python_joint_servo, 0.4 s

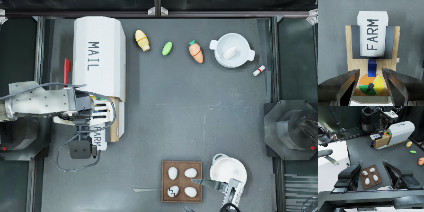R joints 47 -6 28 -68 60 101, -163 -85 244, 29 82 -50, 94 -34 -1, 61. L joints 10 -9 25 -5 77 98, 37 180 166, -10 4 -99, -4 100 5, 35. Camera -8 0 851, 11 -1 -99, 0 -100 1
right.servo_j([0.822, -0.109, 0.484, -1.181, 1.055, 1.757])
right.gripper.move(0.061)
left.servo_j([0.181, -0.156, 0.435, -0.094, 1.344, 1.709])
left.gripper.move(0.035)

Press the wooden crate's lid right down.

left.servo_j([0.187, -0.139, 0.485, -0.102, 1.284, 1.736])
left.gripper.move(0.036)
